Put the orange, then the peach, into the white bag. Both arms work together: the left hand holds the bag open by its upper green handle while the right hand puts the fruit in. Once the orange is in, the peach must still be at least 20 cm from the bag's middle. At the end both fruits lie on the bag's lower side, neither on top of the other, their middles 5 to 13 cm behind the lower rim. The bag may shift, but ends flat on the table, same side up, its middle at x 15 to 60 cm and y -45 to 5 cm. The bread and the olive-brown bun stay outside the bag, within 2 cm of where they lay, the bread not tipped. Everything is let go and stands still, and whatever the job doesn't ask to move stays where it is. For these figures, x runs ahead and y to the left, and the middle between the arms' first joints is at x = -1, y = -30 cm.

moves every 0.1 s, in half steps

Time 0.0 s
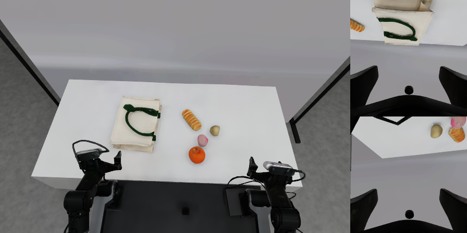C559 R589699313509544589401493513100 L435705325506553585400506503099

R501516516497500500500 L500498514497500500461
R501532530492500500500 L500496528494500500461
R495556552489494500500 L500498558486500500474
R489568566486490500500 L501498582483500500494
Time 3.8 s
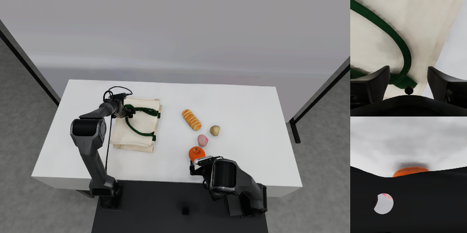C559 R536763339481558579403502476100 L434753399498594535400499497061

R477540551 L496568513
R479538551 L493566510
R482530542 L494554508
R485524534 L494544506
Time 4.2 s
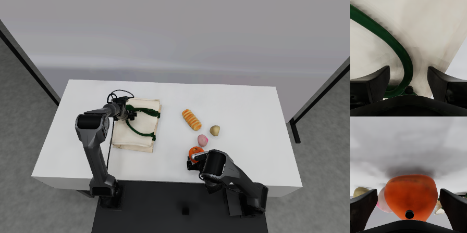C559 R534769346481558579403501476100 L434763401497593536400499496061

R488514520 L494532500
R493506510 L494522494
R494502503 L494514491
L493514490
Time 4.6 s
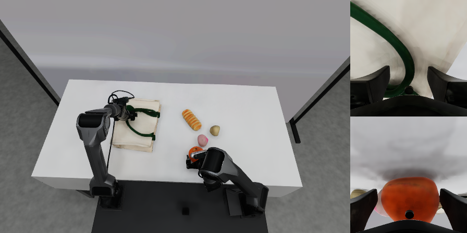C559 R533770348481558579403501476100 L434764402497593537400499496061

L493514490
L493514490
L494512491
L496510490
L496508490
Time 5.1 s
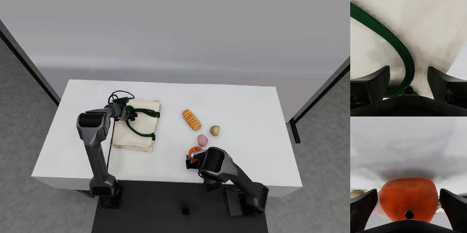C559 R532770348480558579403500475100 L434765402497593537400498496061

L497506491
L497506491
L497506491
L497506491
L497506491
L499504493
L499504493
L499504496
L499504496
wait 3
R500500500499502499473 L499500499500500500460
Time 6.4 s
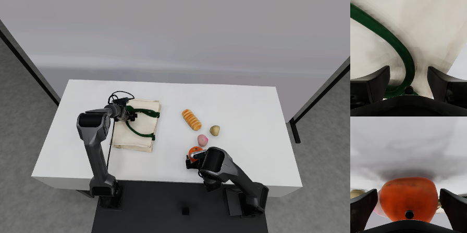C559 R532770348480558579403501475094 L434765401497593536400498496054

R500500500499502499473 L500500500500500500460
R501500499499500499485 L501498501500500500460
L504496504501502499474
L506494506503502500486
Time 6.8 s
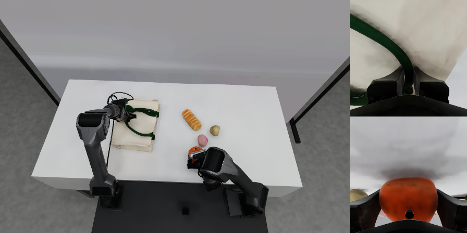C559 R532770348480559578403501474078 L433766400497594535400498496015

L506494506503502500486
R501500499499502501506 L504496504501500499487
L504496504
L504496504
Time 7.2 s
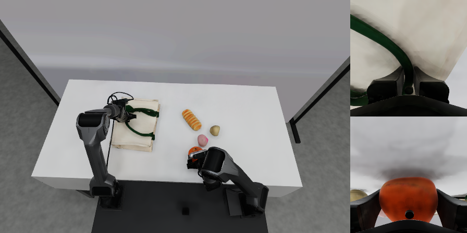C559 R532770348480559578403501474078 L433766400497594535400498496015

R497488506 L504476504
R490476510500498500500 L503454506504502499490
R484462515500494500500 L508420506508504500490
R481454518500490500500 L513394507511506500490
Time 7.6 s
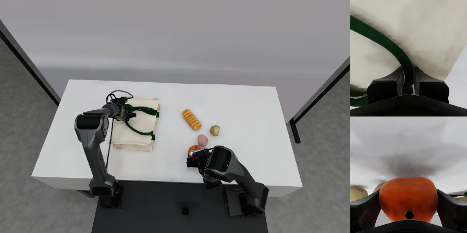C559 R531768349480560578403500474078 L433762400497594535400498496015

R464458523500484503500 L524380507513510499490
R450464526501478504500 L534370509514514500490
R426472533501470507500 L548370512517518500490
R412476538503464509500 L556370509518520499490
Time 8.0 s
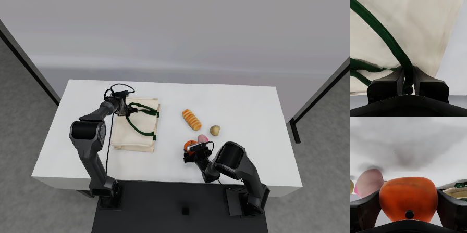C559 R524761354470559575406497465078 L439745398500593537400499502015

R400480544504458510500 L561372508518520499490
R395484546507452510500 L562372510520518500490
R400488549508450506500 L554366512520518500490
R407496548510448504500 L541362513521516499490
